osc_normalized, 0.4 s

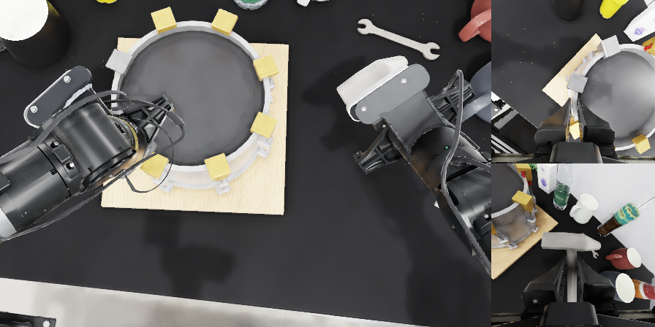R 342 -179 156, 67 22 -71, 59 -74 33, 16. L 266 129 136, 26 5 -96, 71 -69 15, 9. Camera 101 -26 800, 22 2 -97, 8 -100 0

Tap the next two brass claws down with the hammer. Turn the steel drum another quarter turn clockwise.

[0.084, -0.138, -0.121, 0.162, 0.375, -0.653, 1.00, 0.000, 0.000, 0.000, 0.000, 0.000, 0.000, 1.00]
